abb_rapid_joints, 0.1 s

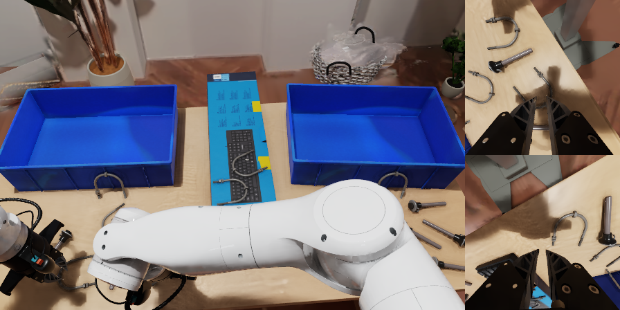R joints -12 -96 -17 -78 -21 23 77, 386 116 58, 29 -11 -95, 38 93 1, 15. L joints -17 -24 55 -89 -10 -17 -44, 373 349 44, 3 -23 -97, -87 47 -14, 14. Camera 81 -5 796, 62 0 -78, 0 -100 0
T_ROB_R: MoveAbsJ [-11.7,-95.5,-17.4,-78.2,-20.8,23.4,77.1], vmax, fine, tool0;
T_ROB_R: g_MoveTo 14.5;
T_ROB_L: MoveAbsJ [-17.0,-23.9,55.2,-89.2,-10.0,-17.4,-44.0], vmax, fine, tool0;
T_ROB_L: g_MoveTo 13.9;

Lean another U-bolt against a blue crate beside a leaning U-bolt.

T_ROB_R: MoveAbsJ [-12.7,-100.5,-18.8,-72.6,-17.8,23.9,75.8], vmax, fine, tool0;
T_ROB_R: g_MoveTo 13.8;
T_ROB_L: MoveAbsJ [-15.8,-24.8,55.2,-87.4,-14.0,-17.4,-46.5], vmax, fine, tool0;
T_ROB_L: g_MoveTo 14.3;
